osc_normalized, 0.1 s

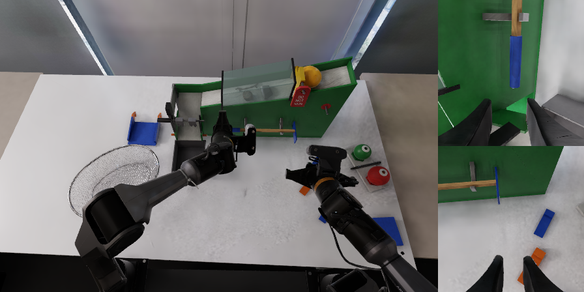R 290 -223 214, 69 -6 -72, -8 -100 1, 18. L 406 29 175, 71 3 -71, -71 -3 -71, 32. Camera 3 0 875, 46 5 -89, 6 -100 -2

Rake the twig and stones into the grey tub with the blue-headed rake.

[0.000, 0.000, 0.000, 0.000, 0.000, 0.000, 0.64, -0.002, -0.002, 0.002, 0.000, 0.000, 0.000, 0.36]
